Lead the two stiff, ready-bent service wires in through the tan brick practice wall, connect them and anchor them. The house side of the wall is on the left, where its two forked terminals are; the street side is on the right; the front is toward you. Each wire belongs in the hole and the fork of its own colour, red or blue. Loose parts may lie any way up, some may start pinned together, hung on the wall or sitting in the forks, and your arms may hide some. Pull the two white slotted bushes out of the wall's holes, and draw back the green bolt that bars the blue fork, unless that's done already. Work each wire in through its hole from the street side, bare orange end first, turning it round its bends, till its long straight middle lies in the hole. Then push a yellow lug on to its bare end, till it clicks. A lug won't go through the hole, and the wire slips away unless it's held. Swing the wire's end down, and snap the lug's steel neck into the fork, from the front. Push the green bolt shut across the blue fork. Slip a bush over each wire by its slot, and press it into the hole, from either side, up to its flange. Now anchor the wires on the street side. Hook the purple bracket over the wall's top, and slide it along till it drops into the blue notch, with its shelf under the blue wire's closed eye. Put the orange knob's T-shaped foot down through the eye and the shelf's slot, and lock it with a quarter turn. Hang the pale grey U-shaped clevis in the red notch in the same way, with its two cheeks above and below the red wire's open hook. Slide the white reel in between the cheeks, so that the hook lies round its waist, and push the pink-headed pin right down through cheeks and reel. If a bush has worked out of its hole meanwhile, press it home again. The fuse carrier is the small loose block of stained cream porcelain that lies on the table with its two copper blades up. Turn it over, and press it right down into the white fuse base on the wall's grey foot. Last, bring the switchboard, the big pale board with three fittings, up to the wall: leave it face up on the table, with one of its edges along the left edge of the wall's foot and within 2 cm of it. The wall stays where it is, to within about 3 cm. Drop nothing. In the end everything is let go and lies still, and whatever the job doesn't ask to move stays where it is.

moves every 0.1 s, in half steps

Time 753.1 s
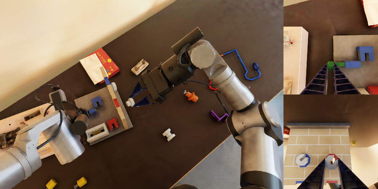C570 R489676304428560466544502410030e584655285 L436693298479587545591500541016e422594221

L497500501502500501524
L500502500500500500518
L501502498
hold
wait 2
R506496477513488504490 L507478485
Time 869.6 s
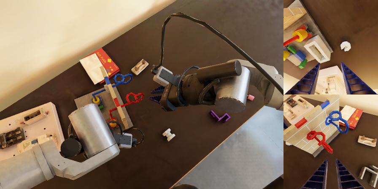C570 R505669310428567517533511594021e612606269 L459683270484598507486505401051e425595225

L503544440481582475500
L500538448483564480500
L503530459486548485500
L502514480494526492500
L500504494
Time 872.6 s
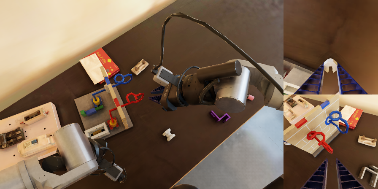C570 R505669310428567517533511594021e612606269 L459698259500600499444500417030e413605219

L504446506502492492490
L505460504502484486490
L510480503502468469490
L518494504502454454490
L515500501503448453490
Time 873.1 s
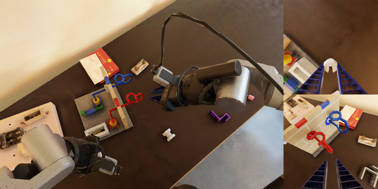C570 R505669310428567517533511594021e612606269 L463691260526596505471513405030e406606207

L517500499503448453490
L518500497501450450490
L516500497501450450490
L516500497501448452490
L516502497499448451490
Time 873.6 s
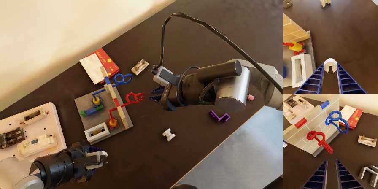C570 R505669310428567517533511594021e612606269 L468690261559575529526517405030e398612187

L514504494499450451490
L514504494501450452490
L513504494500456456490
L511504493500460460490
L505504497500476479490
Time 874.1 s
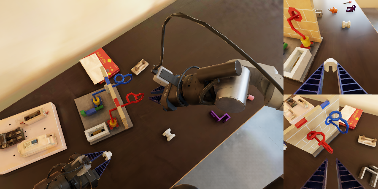C570 R505669310428567517533511594021e612606269 L471690261567549556564500424030e396617173

L502506494497494495490
hold
hold
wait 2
L498520499
L498540499499500502490
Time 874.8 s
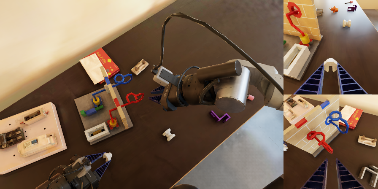C570 R505669310428567517533511594021e612606269 L471692260567548557565499424030e396620173

L500540500
L501532498
L500526500
L499520502
L499510502
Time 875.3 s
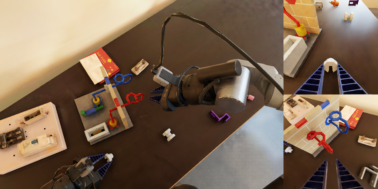C570 R505669310428567517533511594021e612606269 L471700260566549557565499424030e395625175

hold
hold
hold
R500500500500500500508 L502500501500500500523
R500500500500500500508 L500500500500500500523
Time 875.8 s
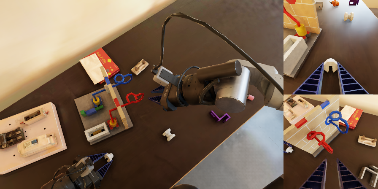C570 R505669310428567517533511594027e612606269 L471700260566549557566499424041e395625175

L501500498500500500519
hold
hold
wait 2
R500500500501498503500 L483488486
L465476472
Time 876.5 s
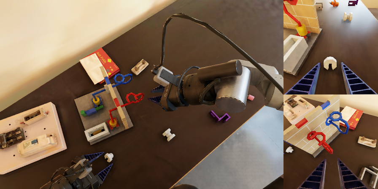C570 R505669310427567517532511594029e612606269 L468698258566549557565500424051e396623173

L469476473494500504500
L479480481491500510500
L489482488491500514500
L492484491489500513500
L501486498489502513500
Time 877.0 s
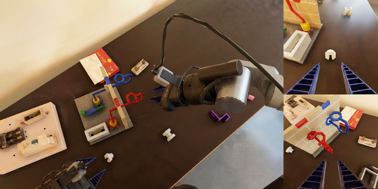C570 R505669310427567517532511594029e612606269 L464693254560560552566499425051e398613168

L501490503489502515500
L505492504489502515500
L508492502489502513500
L508492502489502515500
L505490504488502517500
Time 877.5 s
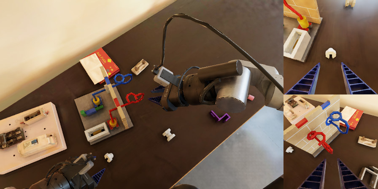C570 R505669310427567517532511594029e612606269 L464692255551574544566499425051e397612174

L507486504481502525500
L508484507475502532500
L506484513488502519500
L501492509
hold
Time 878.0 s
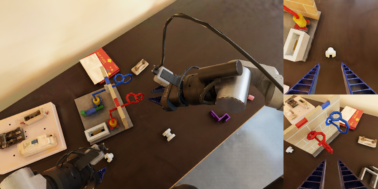C570 R505669310427567517532511594029e612606269 L465690256539586534566500425051e398612186

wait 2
R488512505 L506514506497500503500
R475524507 L515530513496500505500
R470526507 L517534514
R472524508 L513534511
R477522507 L514534509
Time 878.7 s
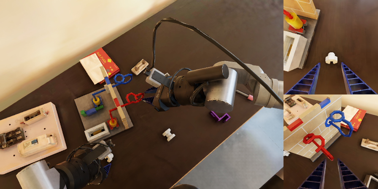C570 R499674311427566517532511594029e608607274 L468697259537587533566501425051e398615194

R479520506 L515532507
R488512505 L507518504
R495504503 L500506500
hold
hold
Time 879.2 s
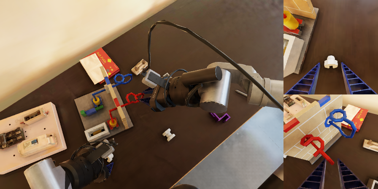C570 R497676311427567517532511594029e605608276 L470700260537587533566500425051e398617197

hold
hold
R499500502500500500471 L500502500499498502460
R500500500500500500471 L500500500499498502460
R500500500500500500486 L503500499500502500463
R500500500500500500494 L503500499500502500471
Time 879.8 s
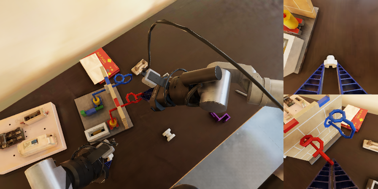C570 R497676312427567517532511594007e605608276 L470700260536587533566501425030e398616198

R500500500500500500494 L500500500500500500471
R500500500500500500494 L500500500500500500471
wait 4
R497492495506502494494 L500472500
R495484490510502489494 L502442501
R492480487513500485494 L498430520507506504490
R492480487511502485494 L495438530513514506490
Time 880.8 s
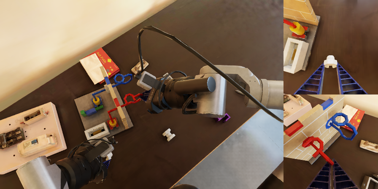C570 R496673310434571523535502594007e603605277 L470690261536587532563502422030e399612196

R494488492507500492494 L484430556525526512490
R497496495 L478420575534536517490
R501498498 L481416584541540515490
L485420586546540513490
L499442573548532501490
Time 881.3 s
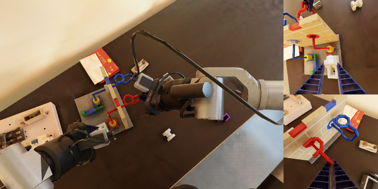C570 R496673309435572525535500594007e601604277 L466671280541577549531539413029e399610194

L512464561547526490490
L524490543548520482490
L533504534550516474490
L534518517542514476490
L529520514533510477490
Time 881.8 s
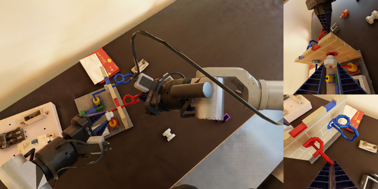C570 R496672309435572525535500594007e601604277 L473668291561541568527570434029e396619189

L521512507517506487490
L504506501
L501496503
hold
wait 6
L503504503499502497490
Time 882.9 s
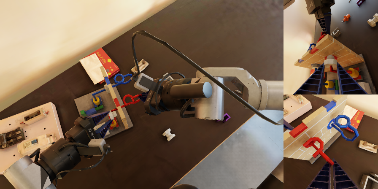C570 R496672309435572525535500594007e601604277 L475669292564535569529571436029e396624190

L506508508
L500514513
L498516514
L496518513
L493518515
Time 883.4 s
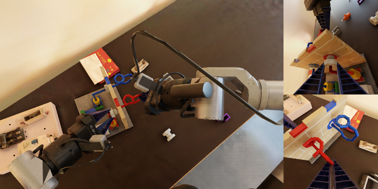C570 R496672309435572525535500594007e601604277 L475673295564535568530571436029e397623194

L493516515
L496514513
L501510509
L508504507e501506509
L511498506e501514504
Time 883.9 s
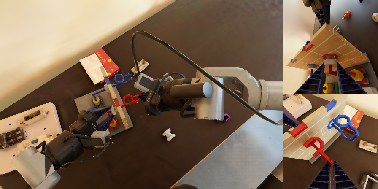C570 R496672309435572525535500594007e601604277 L475675298565535568529571436029e397624197

L509498505e499518502
L510500503
L511500504
L510500503
L506500502
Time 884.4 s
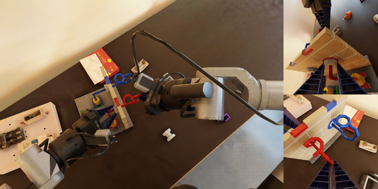C570 R496672309435572525535500594007e601604277 L478675299564535568529571436030e397629198

hold
hold
hold
R500500500500500500521 L500500500498500499522
R500500500500500500521 L500500500498500499522
R500500500500500500515 L500500500500500500518
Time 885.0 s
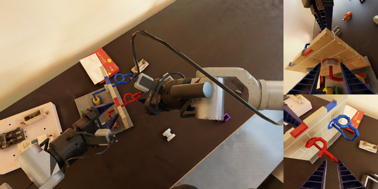C570 R496672309435572525535500594026e602604277 L478675299565535568530570435049e397629198

hold
hold
hold
hold
R519482494 L483492482
R536462486 L467484464
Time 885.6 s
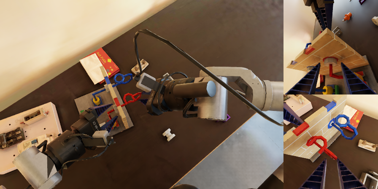C570 R498670309435572524535500594026e604604275 L476673297565535568531570435050e397625196

R544464487499502497500 L462482462
R546476488496504492500 L469484465
R561502493487510481500 L481492481
R573522494481514473500 L494498494
R595534499476520465500
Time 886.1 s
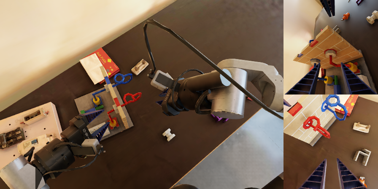C570 R515669306450584521543504590026e608602271 L471671291565535568530570435050e398612192

R612542498469524459500
R616546500468526456500
R616546498468526456500
R617546496466528455500
R617548496467528453500
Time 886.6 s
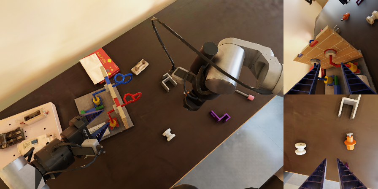C570 R546681305492600500565505576026e603602275 L471671291565535568530570435050e398612192

R611546496470526457500 Le497510495
R605542494471524461500 Le497512495
R580532494478518470500e473504519
R556522495484514478500e477498513
R528508499491506489500
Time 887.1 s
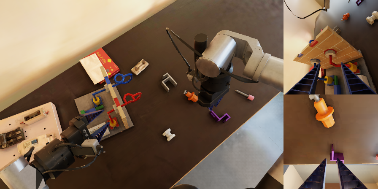C570 R566689305517596480577499564026e597604280 L471671291565535568530570435050e398614191

R511504499
hold
R503502497
R501502496
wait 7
R503516497
R506534494
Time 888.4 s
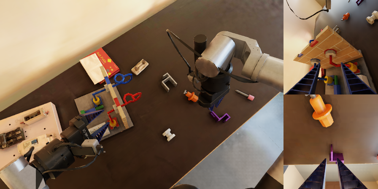C570 R567691304518596479577500563026e596605281 L471671291565535568530570435050e398614191

R509540492500502500500
R509536492
R508532494
R506530494
R503516497
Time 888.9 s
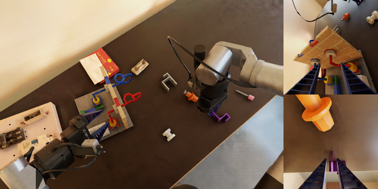C570 R569700302518596478578500563026e597607281 L471671291565535568530570435050e398614191

R502504501
hold
hold
R499500502502500501474
R499500502502500501474
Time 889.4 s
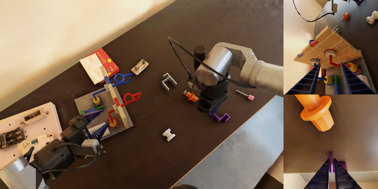C570 R569700302518596479578499563009e597607281 L471671291565535568530570435050e398613191

R499500502502500501488
hold
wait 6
R499472502 L481494488495494490500
R500444500 L462488473490486478500
R486440498498510499496 L442484458485478468500
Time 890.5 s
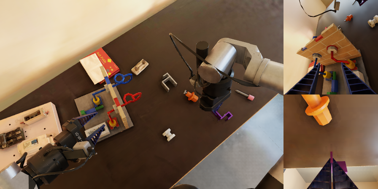C570 R569693302518596479579499561005e598605280 L465669287563531571543563435050e397612185

R477450494497518497496 L433480447480474458500
R454452493497540495496 L443480454485478463500
R434450491496562492496 L459482466488484471500
R417444490494574492496 L483470480493490468500
R409438487495582490496e449470509 L500456494499492464500
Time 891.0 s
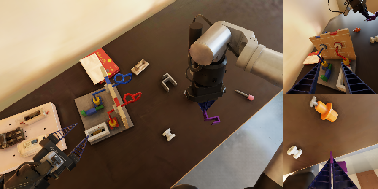C570 R552680299509594468599494513005e590602282 L454661279560519578570536438050e398610170

R407436489495584490496e453466502 L520438504503496453500
R411438490495584488496 L532422510507496446500
R411440488495582490496 L540418513509496446500e491520520
R411440488495578490496 L541420511507498446500e490526524
R413442489495576490496 L533436509506498456500
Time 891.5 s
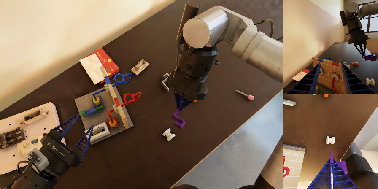C570 R528664296491592463577483438005e583594281 L462641282557485581582502443050e397613174

R416442487494576492496 L527450507505500466500
R419444484494574492496 L520466504503500478500
R421446485494570492496e488456473 L511480504502500486500
R421448485494568492496e483454469 L506492500502500494500
R425448486495570490496 L504498501
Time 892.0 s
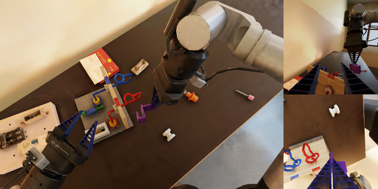C570 R506650293474592471516474405005e579584275 L465635283553475581582491443050e396615178

R425448484495570490496
R425450484497568491496
R425450486497566491496
R425450486495568490496
R440458491498554493496
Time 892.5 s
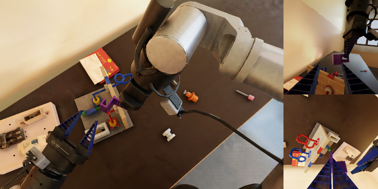C570 R486637290468594486452472417005e570574266 L465634283553475581582491443050e396615178

R458468493499536496496
R480486498499518497496e486498498
R494496498e499506508
R501500496
hold
